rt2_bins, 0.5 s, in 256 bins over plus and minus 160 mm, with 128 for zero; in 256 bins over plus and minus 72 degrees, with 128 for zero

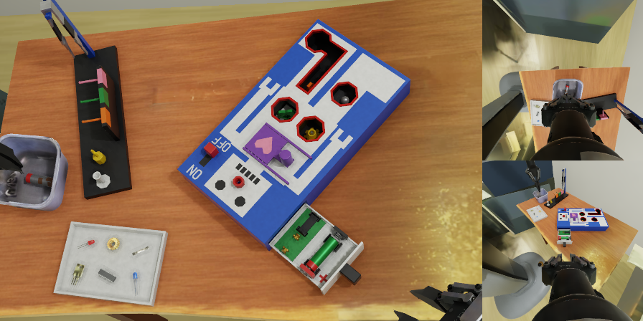R 279 -223 113, 36 46 -81, 78 -63 -1, 25. L 450 292 71, -1 -18 -98, 100 1 -1, 5. Camera 152 -199 850, 36 21 -91, 8 -98 -19

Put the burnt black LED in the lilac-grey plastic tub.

0 128 128 128 128 128 128 189 129 129 115 128 128 128 255
